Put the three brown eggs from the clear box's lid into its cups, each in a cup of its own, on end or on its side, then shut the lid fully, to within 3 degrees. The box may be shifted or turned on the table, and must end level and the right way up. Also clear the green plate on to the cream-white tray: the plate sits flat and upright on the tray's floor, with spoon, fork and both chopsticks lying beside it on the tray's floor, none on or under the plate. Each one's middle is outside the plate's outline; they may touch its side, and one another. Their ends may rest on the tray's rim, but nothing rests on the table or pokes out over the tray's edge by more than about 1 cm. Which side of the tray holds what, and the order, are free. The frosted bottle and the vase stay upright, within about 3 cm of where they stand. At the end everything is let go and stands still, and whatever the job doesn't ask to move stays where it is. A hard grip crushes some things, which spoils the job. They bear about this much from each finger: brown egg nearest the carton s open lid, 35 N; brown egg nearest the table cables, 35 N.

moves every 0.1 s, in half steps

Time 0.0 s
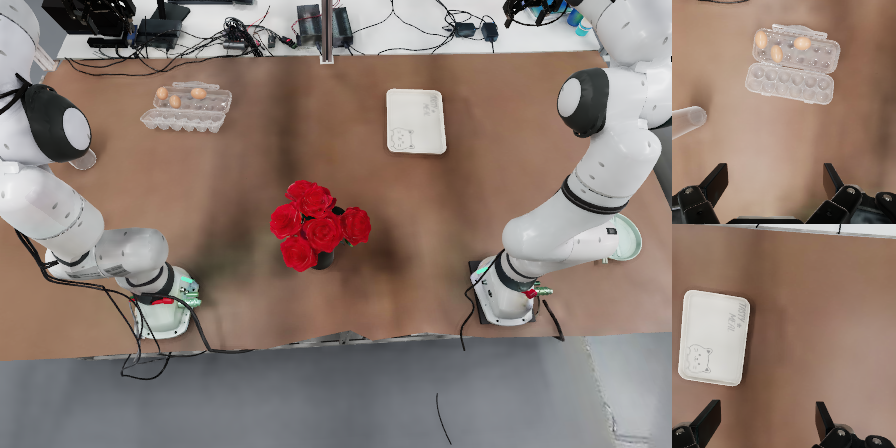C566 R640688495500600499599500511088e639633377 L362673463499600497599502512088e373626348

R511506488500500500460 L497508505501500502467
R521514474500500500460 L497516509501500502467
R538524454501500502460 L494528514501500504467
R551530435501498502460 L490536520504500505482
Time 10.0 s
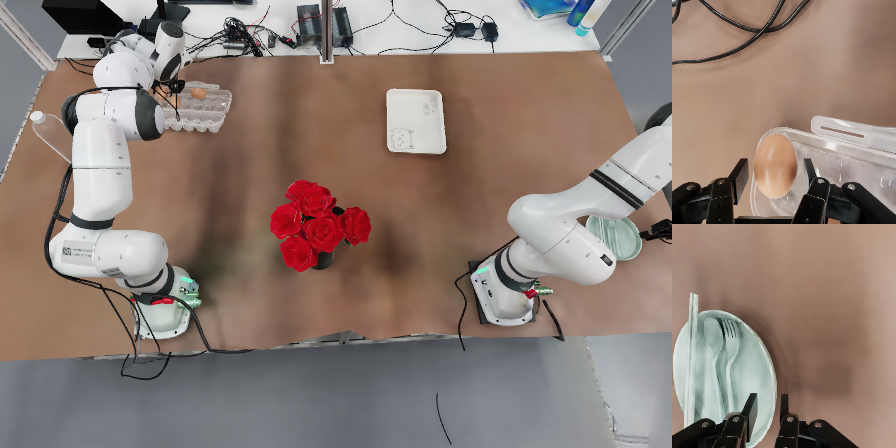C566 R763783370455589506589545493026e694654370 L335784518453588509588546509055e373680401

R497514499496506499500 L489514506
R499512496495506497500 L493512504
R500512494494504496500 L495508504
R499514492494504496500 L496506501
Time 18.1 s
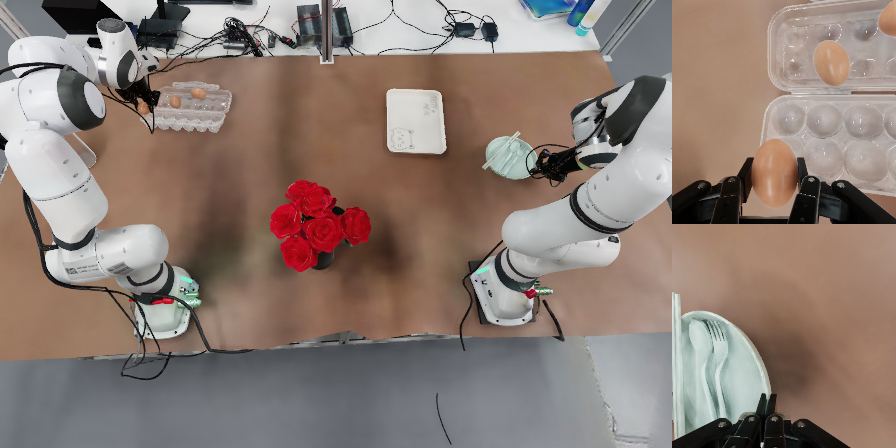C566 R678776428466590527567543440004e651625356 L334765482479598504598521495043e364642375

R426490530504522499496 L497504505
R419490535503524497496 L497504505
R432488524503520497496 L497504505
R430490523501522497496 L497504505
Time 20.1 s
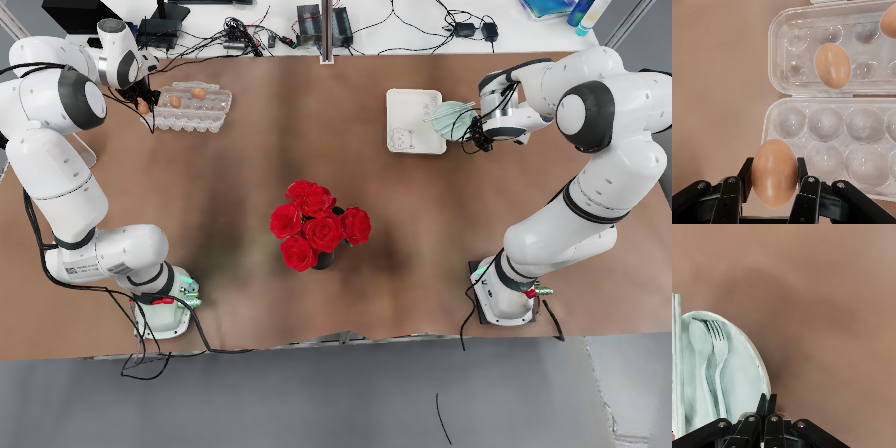C566 R625773460478589540540546420004e632629368 L334765482479598505598521495043e364643376

R450514533498524492496
R443512539498526494496
R457512529498522494496
R454512532498522494496
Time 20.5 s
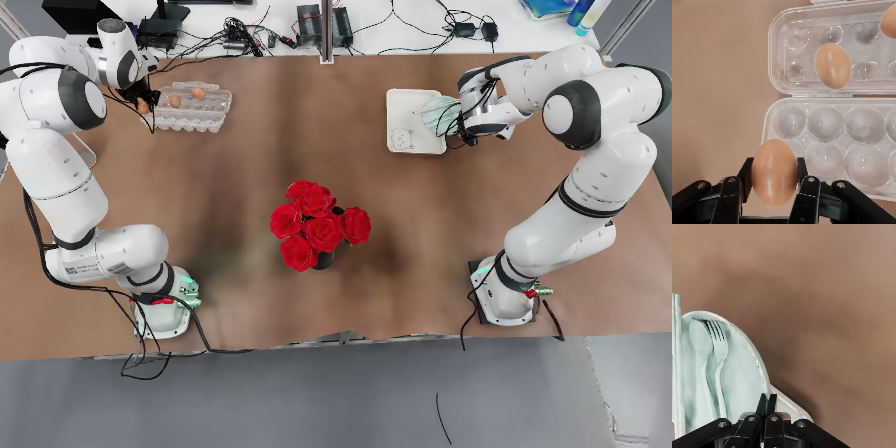C566 R615774467481589541533545417004e628631373 L334765482479598505598521495043e364643376

R452512534498524494496
R446510541498524492496
R458508532498520492496
R454510532499520492496
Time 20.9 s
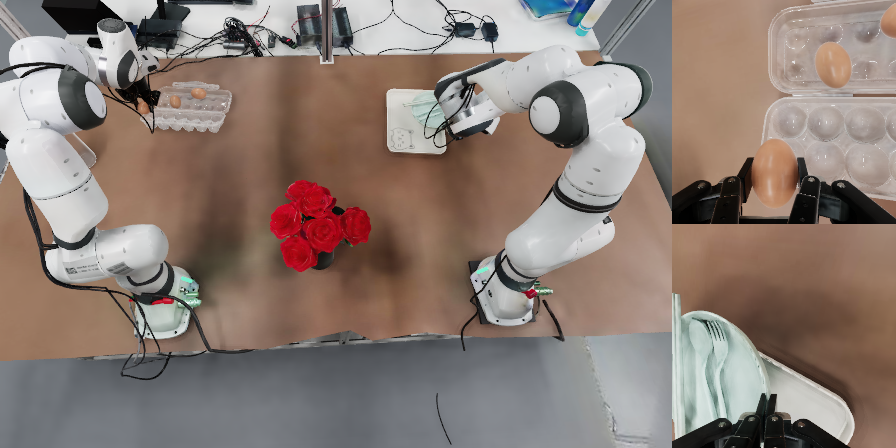C566 R605775473483590541526544414004e623634376 L334765482479598504598521495043e364643376

R456508533501522491496
R460504538503522491496
R472502530504516492496
R475502527504514492496
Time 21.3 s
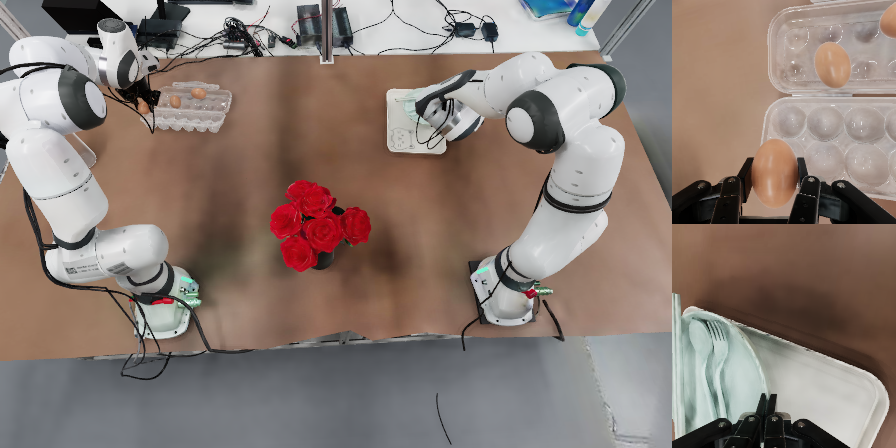C566 R596775477488590541520543412004e613637376 L334765482479598504598521495043e364643376

R483500526503512495496
R488498527503512495496
R489498525503510497496
R490498520503510497496
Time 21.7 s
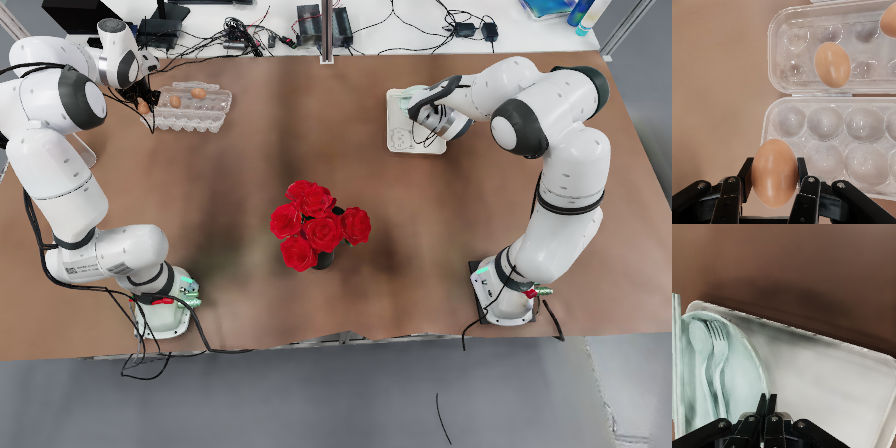C566 R592776481490590542517543411004e607640376 L334765482479598504598521495043e364643376

R493498517503508497496
R497498516503508495496
R497498516503508495496
R495496516503508497496
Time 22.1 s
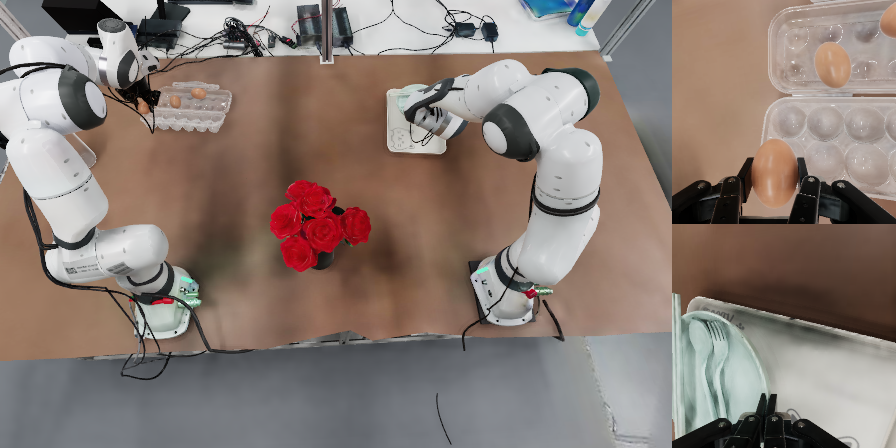C566 R590776482491591541515542411004e604641375 L334765482479598504598521495043e364643376

R496496514503508497496
R502496512505506496496
R507496508505506496496
R510494505503504497496
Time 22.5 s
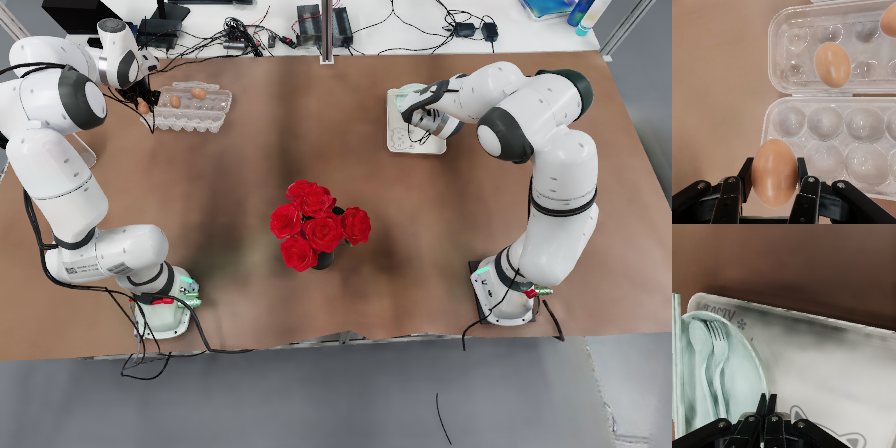C566 R588776483492591541514542410004e602642375 L334765482479598504598521495043e364643376

R512494505503504497496
R510492505503504497496
R508494504
R504496501
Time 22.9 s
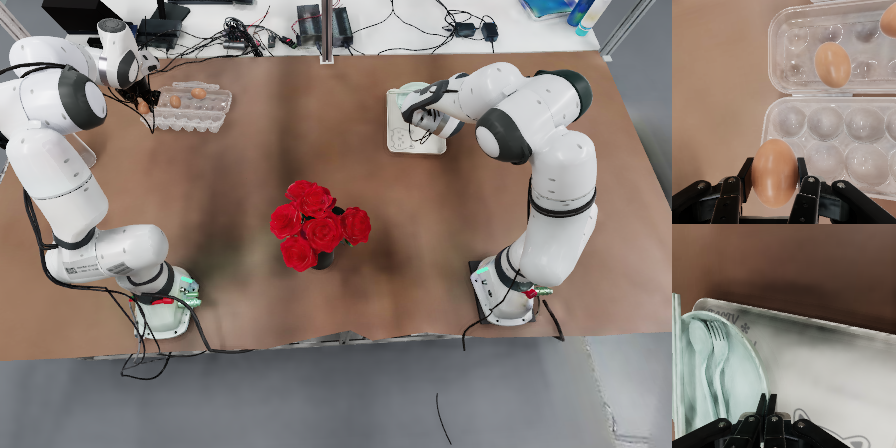C566 R589775484493590542513543411004e601642375 L334765482479598504598521495043e364643376

hold
R504500499
R506500498
R506500498
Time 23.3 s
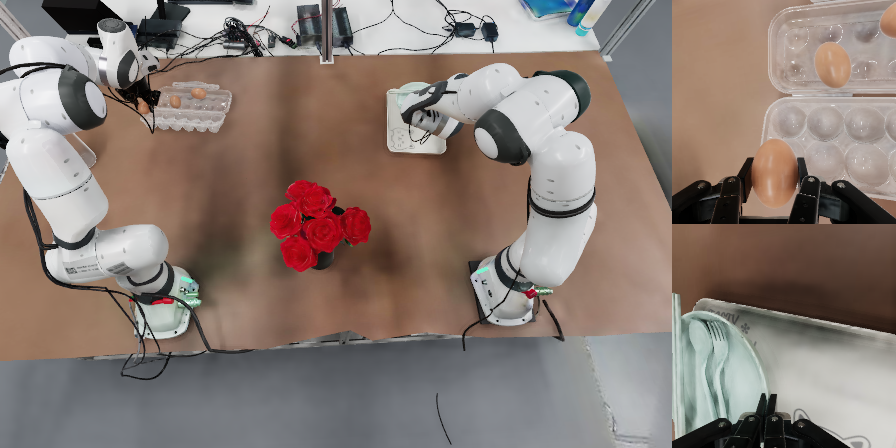C566 R589775484494590543513543411004e600643374 L334765482479598504598521495043e364643376

R504500499
hold
hold
hold
hold
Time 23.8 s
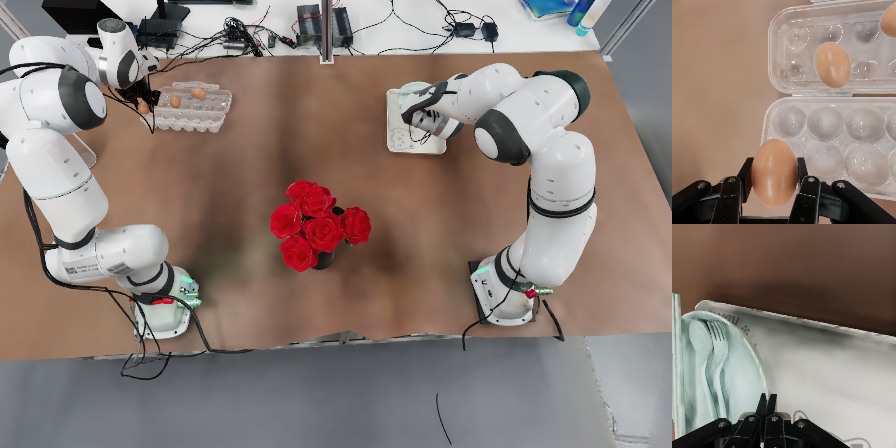C566 R590775484494590543513543411004e600643375 L334765482479598504598521495043e364643376

hold
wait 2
R499510496 L498510501498500501500
R501522496501500504496 L497520503
R503534495 L497534505496500499500
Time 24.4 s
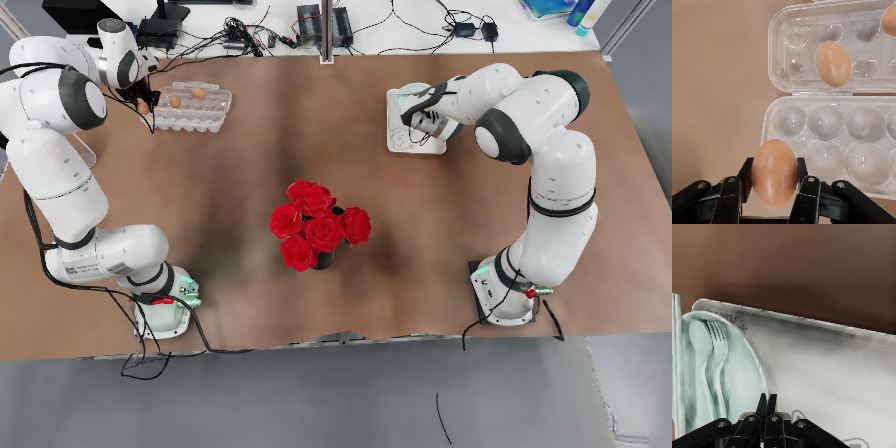C566 R589777484494590543513544411004e601643376 L334766482479598504598521495043e364643376

R506538498501502504496 L496544508494500500500
R509530501 L497544509
R504528507 L495544512
R499524509 L495538512
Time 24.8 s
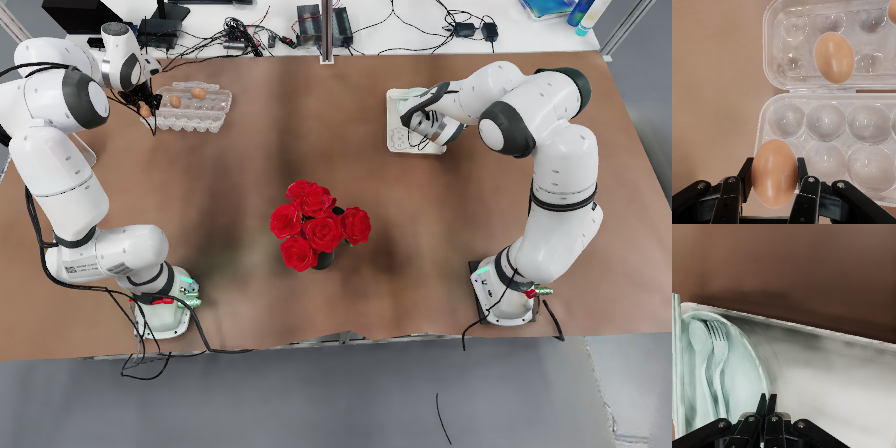C566 R591781482494590543512544411004e604644380 L334770481479598501598521494043e363645378

R495524512 L495536510
R496518514 L495528510
R496520514 L497526509
R496520514 L497528511
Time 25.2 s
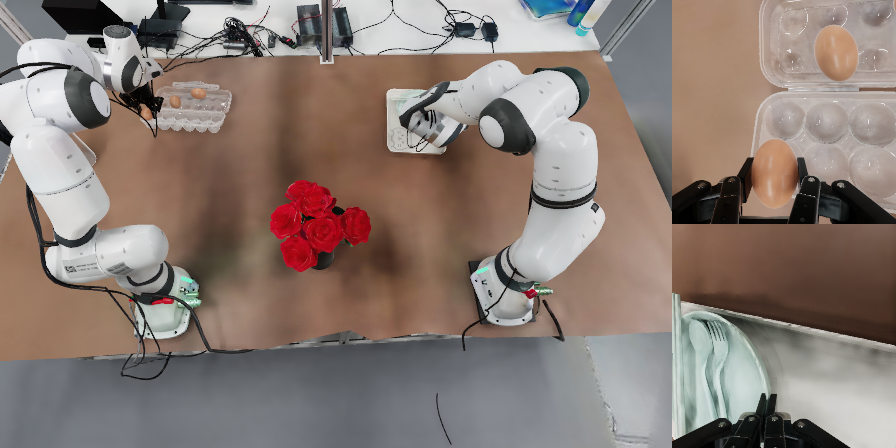C566 R591784482494590543512544411004e604646382 L334772481479598500598521494043e363646380

R496522514 L497530509
R498520513 L497530509
R498516513 L495528510
R497510511 L495522512
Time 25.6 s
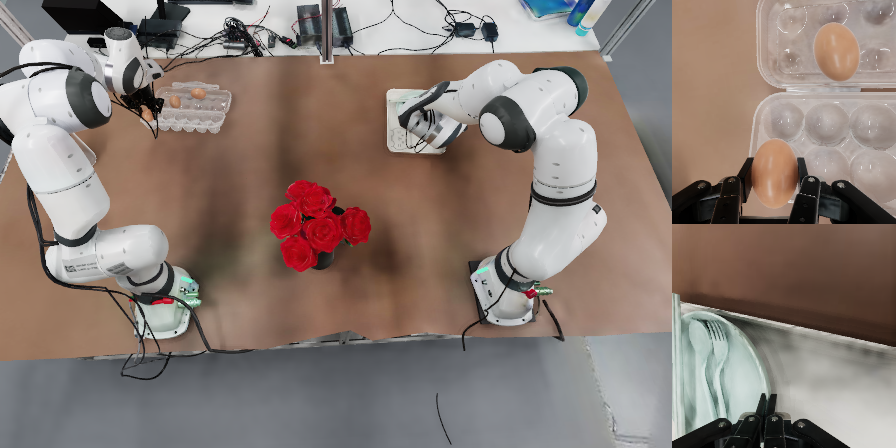C566 R591786482494590544512544411004e605647384 L334774481480598500598520495043e363647380

R497508511 L495518512
R497506509 L497516511
R497506509 L495516512
R497506509 L497514509
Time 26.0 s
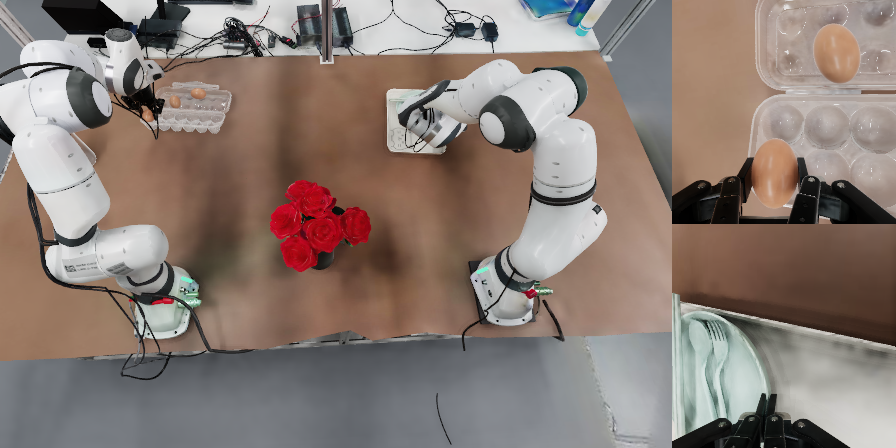C566 R591786483493590544511544411004e605647384 L334775481480598501598520495043e363647381

R498506507 L496512508
R499506503 L496506506
R498504501 L495500504
L496496501
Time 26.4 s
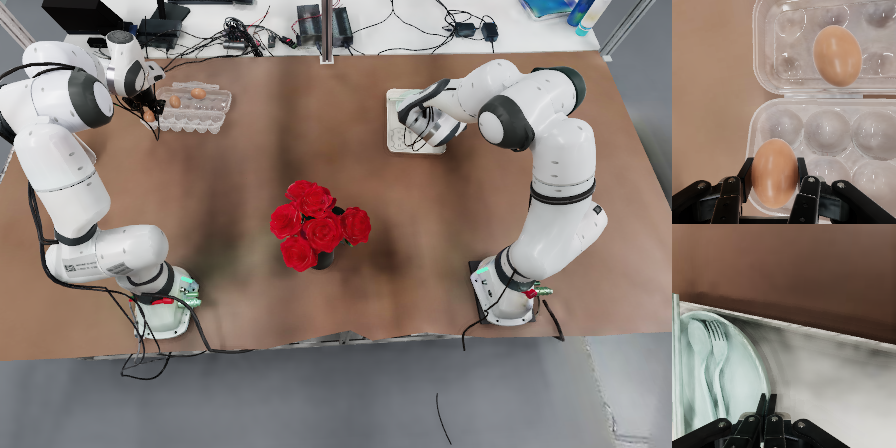C566 R590786484493589544511545411004e605648385 L334777482480598501598520495043e363648382

L496496501
L497496499
hold
hold
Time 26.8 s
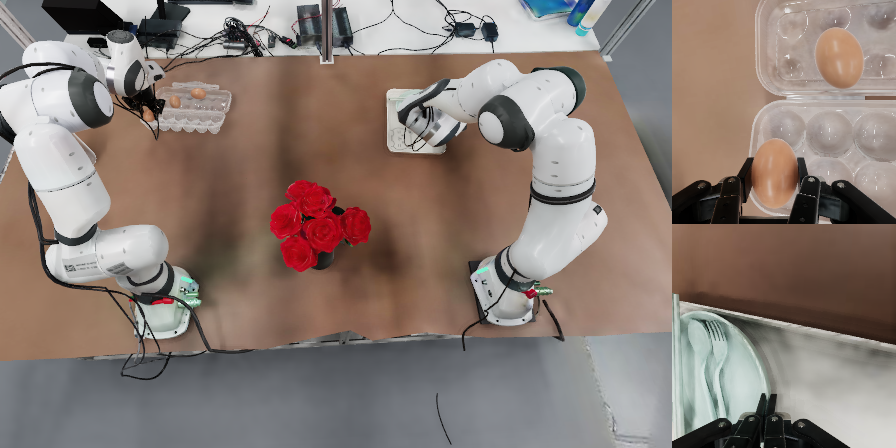C566 R590786484493589544511545411004e605648385 L333776483479598501598521494043e363648382

hold
hold
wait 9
R499500498498500501526 L501498496500500500512
R499498498498500501526 L501498497500500500512
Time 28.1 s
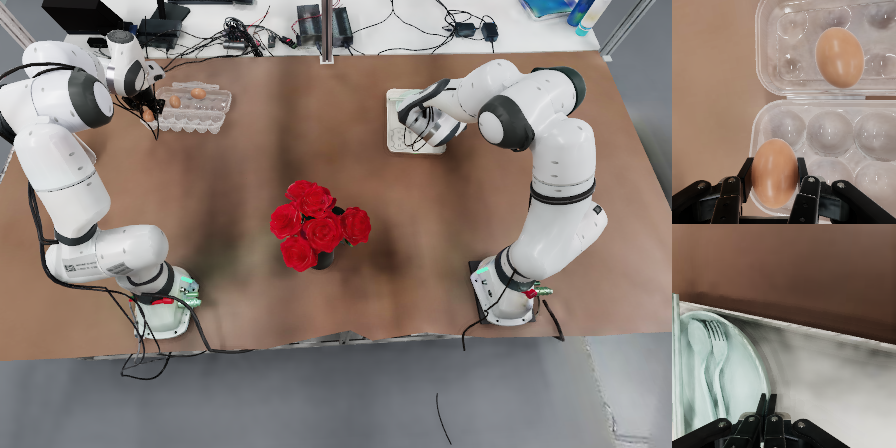C566 R590787484493590544511544411010e605648385 L333776482479598501598521494048e363648382

R499498498498500501526e504496501 L501498497500500500512
R503494501502500499513e506496500
R503484497 L501482497
R506476492 L501464497
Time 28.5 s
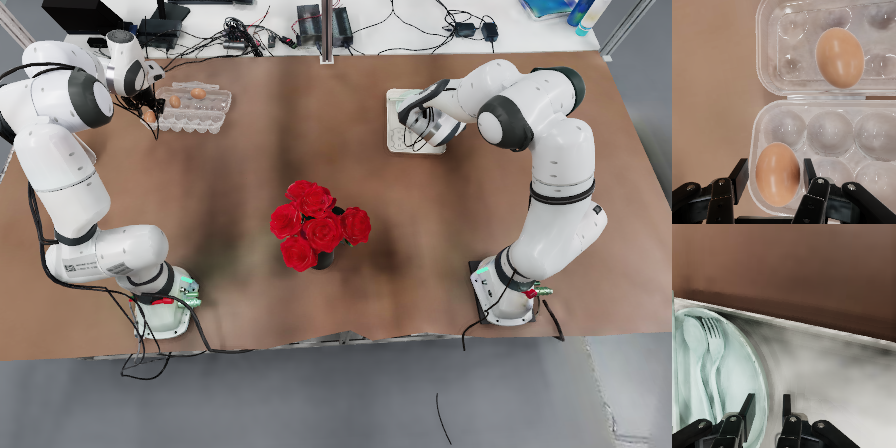C566 R590787484492590543512543411030e605648385 L333776482479598501598521494055e363648381

R507460483 L506440500
R507446477 L512424505
R504436486496502499500 L523436514503518501500
R500430494490504501500 L532456521503536503500
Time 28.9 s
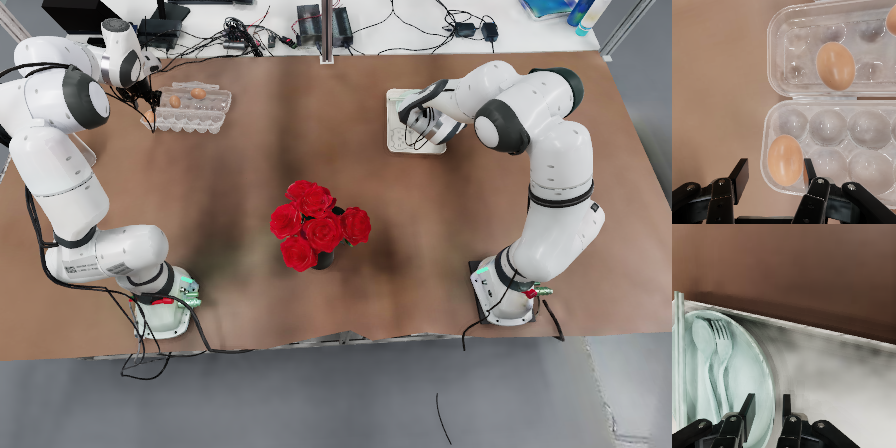C566 R590784485493590542513543410030e602647382 L334766484477597503597523492055e364644378

R497434516481506500500 L543482528504550505500
R494446533476508497500 L550504530506556504500
R493460557472508497500 L553514535508558504500
R496472579473510494500 L552514536508558504500
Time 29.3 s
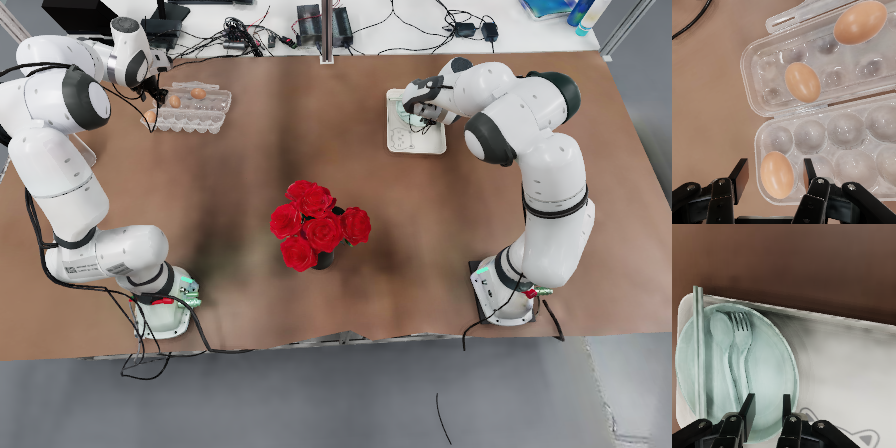C566 R587776489492595529511530405030e597647377 L341764489476596511591527468055e365643377

R499484595472510492500 L550512538508558506500
R500490603471510488500 L551512540508558506500
R500496603471510488500 L551514542508558506500
R500494605473510488500 L552516544508558506500
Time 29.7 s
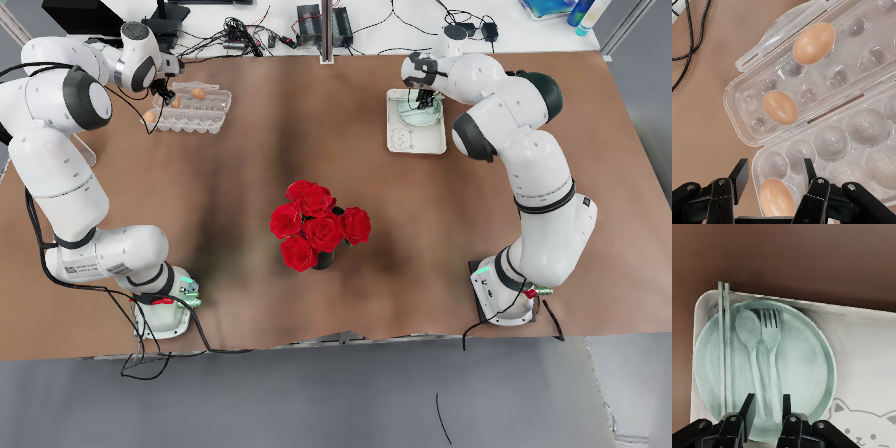C566 R585774501495599512509513401030e595656385 L348764494476595521578532446055e366644377

R504494596477508488500 L550518545508560506500
R504494585482508489500 L551520547508560506500
R504494570487508492500 L551520547508558506500
R501492556489508493500 L551520547508558504500
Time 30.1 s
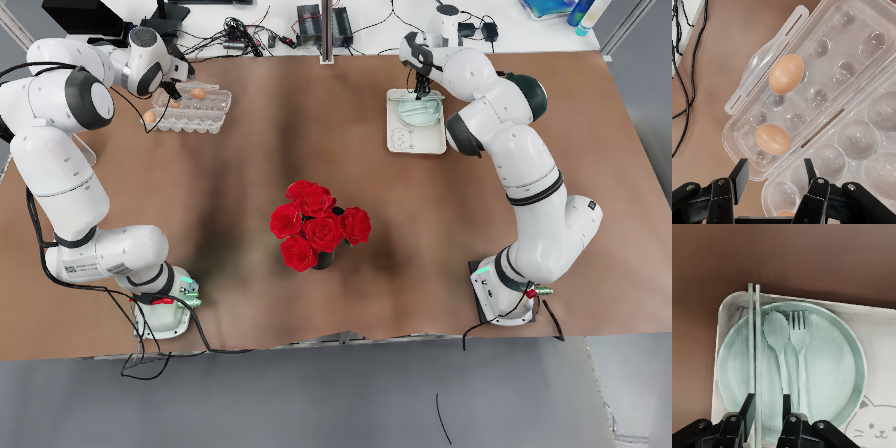C566 R584774511497600501508501400030e596668396 L356765500479593531558537427055e366645379

R503490541494506494500 L549518547508558504500
R505488528498506494500 L546518550508558504500
R508488518502506493500 L528514541507542502500
R508486512503506495500 L524514543507538502500
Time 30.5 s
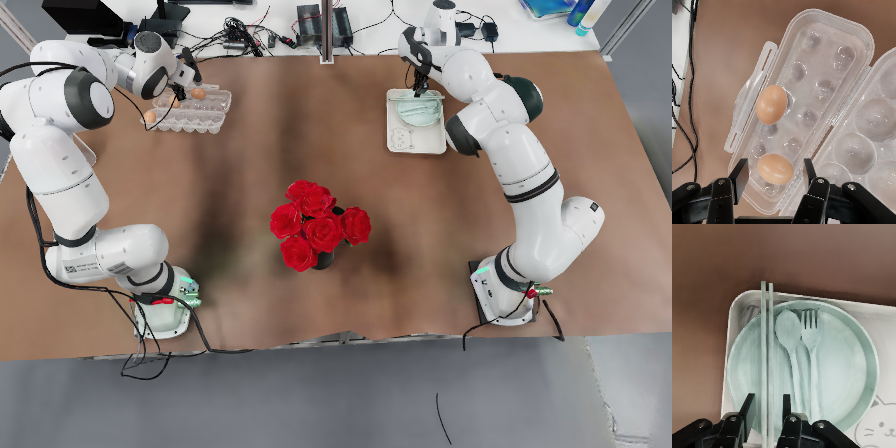C566 R584775514498600499507499400030e598674399 L363766503485592537537540416055e365646380

R509486508503506495500 L522512543507534502500
R511484507503506495500 L524512547509534501500
R508486506 L520512542508528499500
R506488504 L515512541506524500500
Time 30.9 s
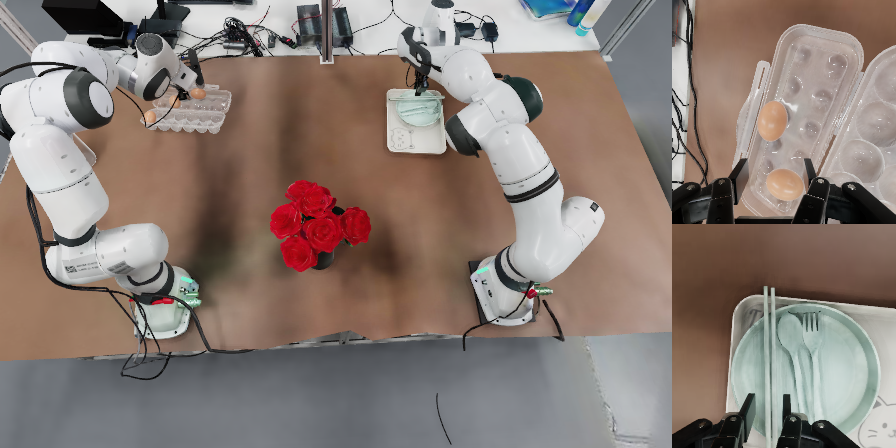C566 R585774515501600500505500400030e598674400 L367766506489591541524542413055e364648381

R504492501 L512512538506522500500
R502494499 L512510538506522500500
R499496496 L512508538506522498500
R496496495 L512510538506522498500
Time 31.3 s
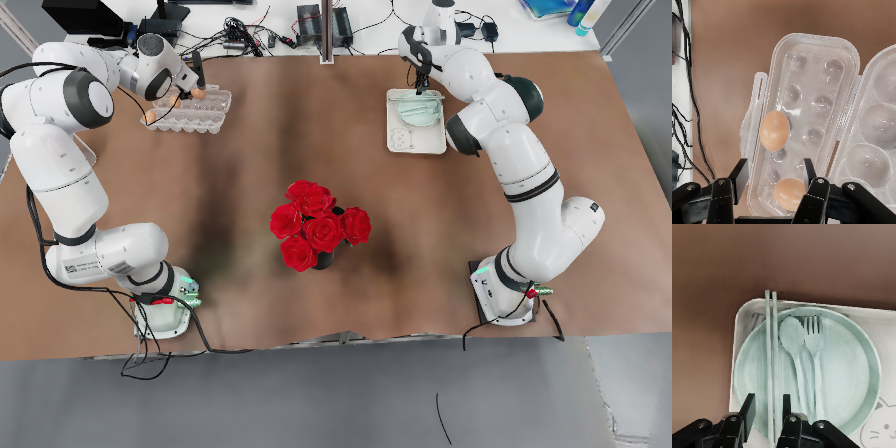C566 R585773515501600500505500400030e599674400 L369767508491590542515543411055e363649382

R496496495 L509508535506518498500
R499498496 L504510530505512496500
R501498496 L500510527505508496500
R503500495 L500508525505506496500
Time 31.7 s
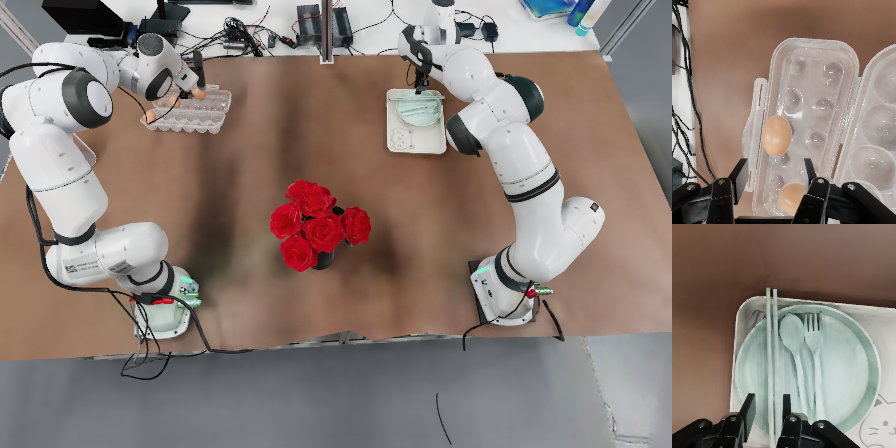C566 R585772516501600500505500400030e599673400 L370767509492590543511543411055e362650383

R503502495 L500508525505506496500
R503502495 L499506523505506496500
R501502496 L499508521503504497500
L499508515
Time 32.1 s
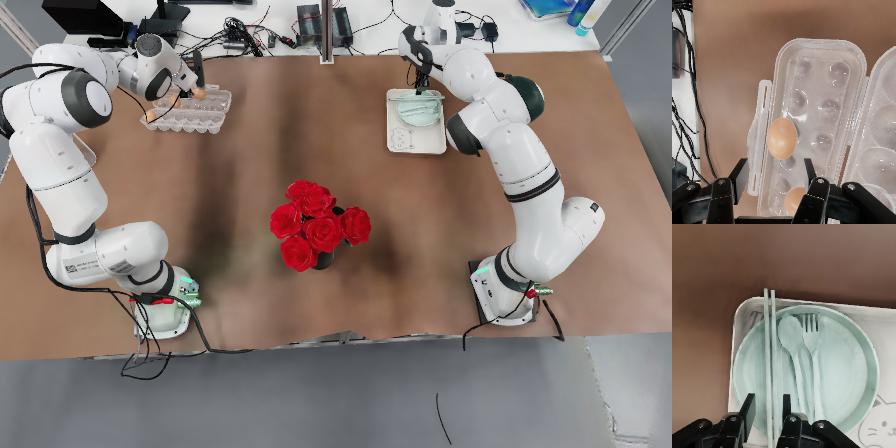C566 R585773515500600500505500400030e599673400 L370768511494589544510545411055e361651384

L499504509
L503500503
L504496499
L503496497
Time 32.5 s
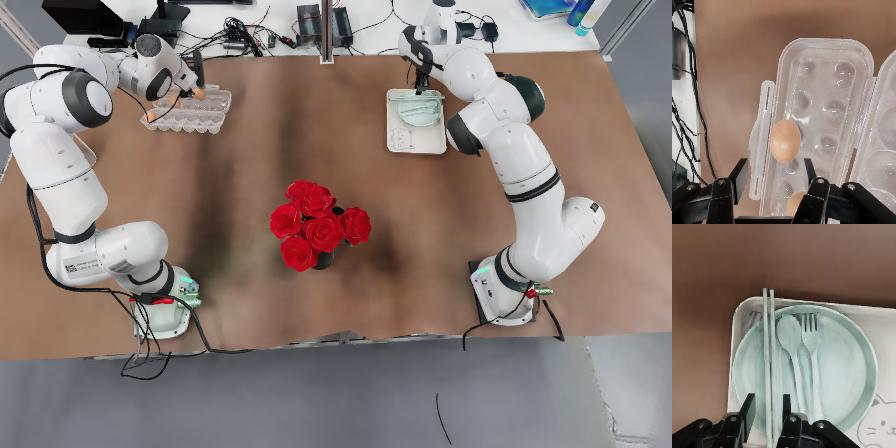C566 R585773515500600500505500400030e599673399 L370768513495589545510545411055e360653385

L501496496
L498498494
L498498494
L498498494
L498498494
L498498494
L498498494
L498498494
L498498494
L498498494
L498498494
L498498494
L498500494
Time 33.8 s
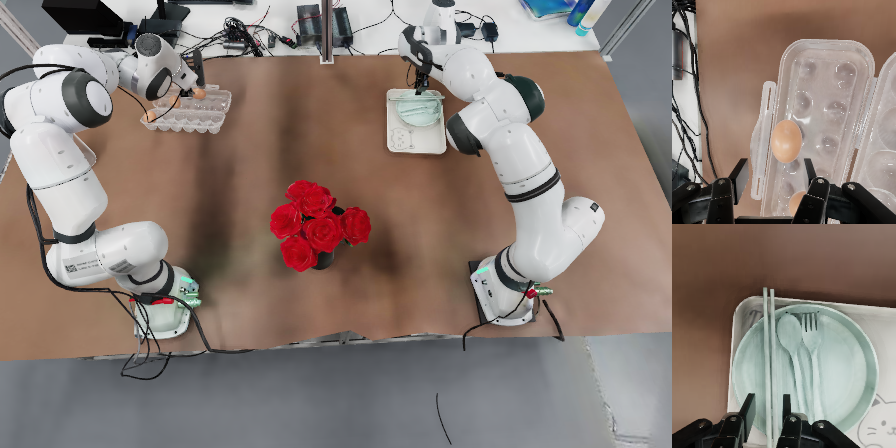C566 R585773515500600500505500400030e599673399 L370768513495589545510545411055e360653385

L498500494
L500502494
L501500496
hold
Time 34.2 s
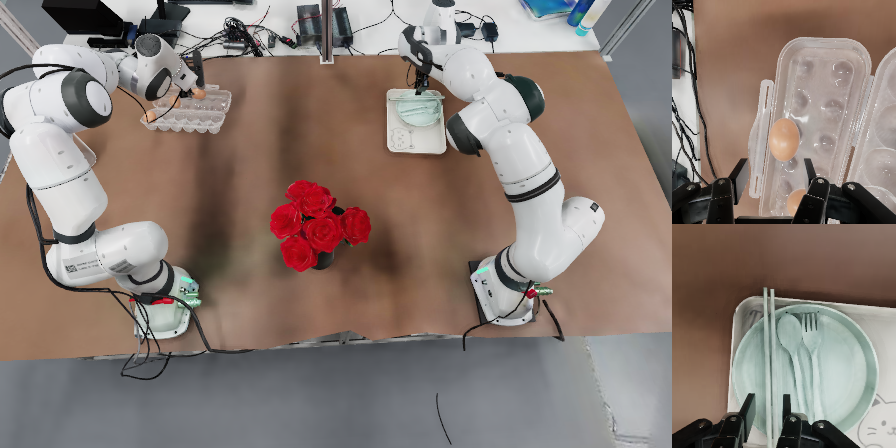C566 R585773515500600500505500400030e599673399 L370768512495589545510545411055e361652385

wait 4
R505510503 L500516506502502499500
R508520504500496500500 L499532511
R512534505 L500554521501506497500
R511542507 L504570530501508497500
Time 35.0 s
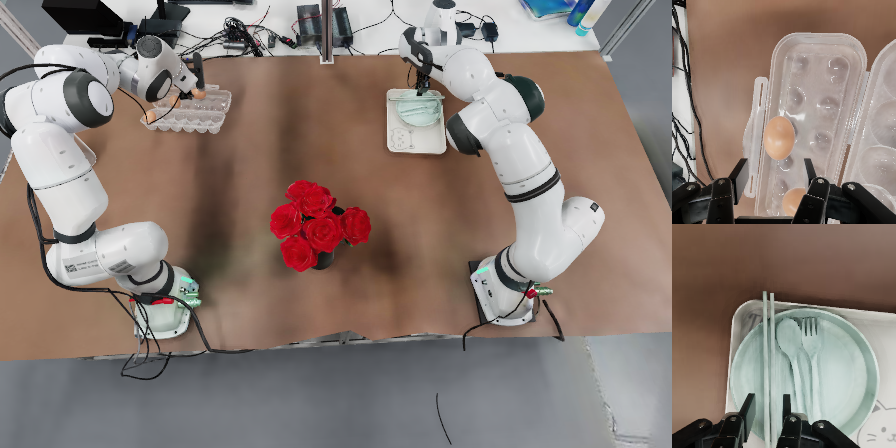C566 R586774515501600500506500400030e598673399 L369771511494590543509544411055e361653385

R507542508 L505570536503510497500
R501542510 L505566547506508498500
R497540511 L502556552506506498500
R495536512 L503546554506506500500
